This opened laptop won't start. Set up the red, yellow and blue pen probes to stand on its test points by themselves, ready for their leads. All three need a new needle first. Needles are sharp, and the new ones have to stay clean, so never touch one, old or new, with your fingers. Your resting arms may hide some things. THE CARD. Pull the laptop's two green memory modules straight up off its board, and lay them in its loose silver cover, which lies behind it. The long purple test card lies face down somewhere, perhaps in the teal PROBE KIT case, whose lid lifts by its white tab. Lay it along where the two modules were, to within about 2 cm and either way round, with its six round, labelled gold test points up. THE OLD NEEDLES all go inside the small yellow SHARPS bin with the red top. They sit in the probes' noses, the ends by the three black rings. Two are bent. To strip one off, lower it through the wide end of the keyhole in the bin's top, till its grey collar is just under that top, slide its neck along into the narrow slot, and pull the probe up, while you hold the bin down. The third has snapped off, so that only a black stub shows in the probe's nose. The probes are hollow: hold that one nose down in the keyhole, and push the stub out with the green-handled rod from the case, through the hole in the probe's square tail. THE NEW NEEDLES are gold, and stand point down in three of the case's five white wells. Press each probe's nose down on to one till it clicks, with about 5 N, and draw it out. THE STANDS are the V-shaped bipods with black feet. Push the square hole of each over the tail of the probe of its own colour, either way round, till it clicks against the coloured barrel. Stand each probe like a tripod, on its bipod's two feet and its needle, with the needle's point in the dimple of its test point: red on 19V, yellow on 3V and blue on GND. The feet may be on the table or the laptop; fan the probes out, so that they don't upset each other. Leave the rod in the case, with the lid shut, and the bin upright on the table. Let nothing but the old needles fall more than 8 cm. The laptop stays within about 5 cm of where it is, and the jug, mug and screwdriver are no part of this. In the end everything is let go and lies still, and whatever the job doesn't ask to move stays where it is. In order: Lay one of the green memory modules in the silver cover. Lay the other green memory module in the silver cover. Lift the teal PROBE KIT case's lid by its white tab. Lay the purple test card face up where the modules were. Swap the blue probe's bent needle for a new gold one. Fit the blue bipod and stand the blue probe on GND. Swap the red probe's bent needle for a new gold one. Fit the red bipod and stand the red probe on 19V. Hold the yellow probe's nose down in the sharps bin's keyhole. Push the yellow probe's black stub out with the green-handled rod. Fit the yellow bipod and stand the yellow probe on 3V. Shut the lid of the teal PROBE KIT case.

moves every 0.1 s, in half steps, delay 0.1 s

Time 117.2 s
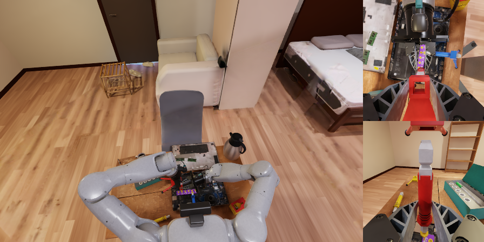C548 R491773353406523475474500597018e598703342 L492749354524597506525500403028e412663313

L506498503e516474497
Le512474495
L498498504
hold
hold
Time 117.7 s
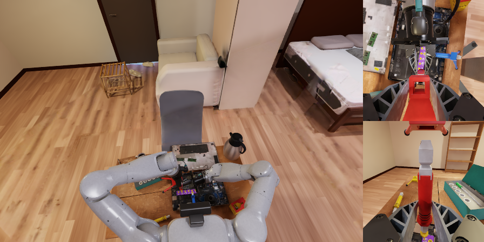C548 R490772353406523475474500597018e598703342 L493749354524597507525500403028e415660313

hold
hold
L500508500500498498490
L500518500
L499526494e514486503
L499528494e520476502
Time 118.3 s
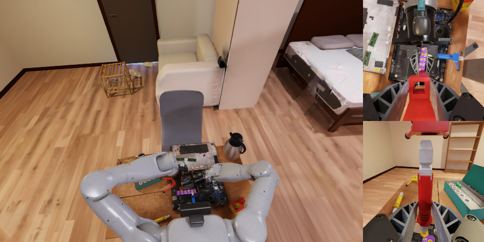C548 R490772353406523475474500597018e598703342 L493751355525597507526501403028e415660314

L494526497
L496526496
L496526496
L496522496e518484506
L496520496e522478504
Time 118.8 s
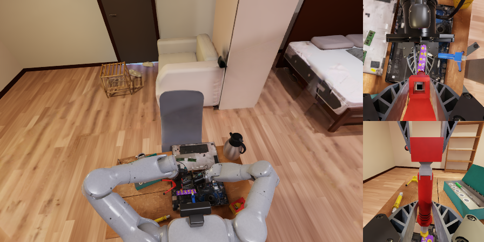C548 R490772353406523475474500597018e598703342 L493757354525597507526501403028e417658315

L494510497
L494510497
L496512498
L496516498e514490505
L494516497e516488505
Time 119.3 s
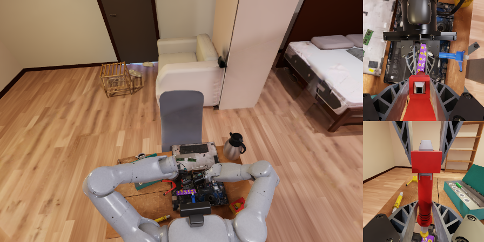C548 R490772353406523475474500597018e598703342 L493759354525597507526500403028e420656316

L494510497
L494508497
L494506497
L494506497
L494506497
L494506497
L494506497
L494506497
L494506497
L494506497
L494506497
L494506497
L494506497
L494506497
L498502500
L502496500
